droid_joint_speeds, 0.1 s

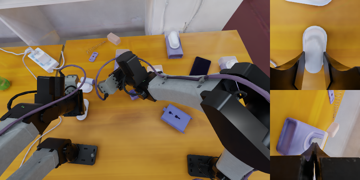R joints 49 115 65 16 -6 -84, 365 121 71, 46 69 -56, 45 37 81, 0. L joints 0 52 22 -33 -3 -5, 180 280 30, 46 5 -89, 10 -99 -1, 35. Camera 54 -1 569, 39 8 -92, 8 -100 -5

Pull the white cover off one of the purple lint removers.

[0.00, 0.00, 0.00, 0.00, 0.00, 0.00, 1.00, -0.01, -0.15, 0.16, -0.30, 0.00, -0.01, 0.22]
